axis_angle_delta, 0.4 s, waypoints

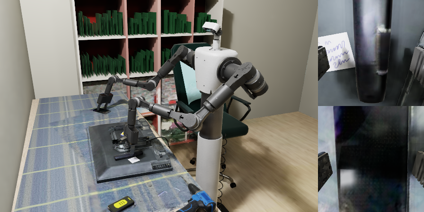R 669 -760 26, 33 -17 -93, -78 -60 -17, 80. L 648 179 97, 11 2 -99, 10 -99 -1, 80. Camera 980 1619 903, -32 -88 -34, -94 34 0

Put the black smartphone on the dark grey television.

right position: 0.5 0.5 -0.3; rotation: -0.60 0.77 0.20 2.6
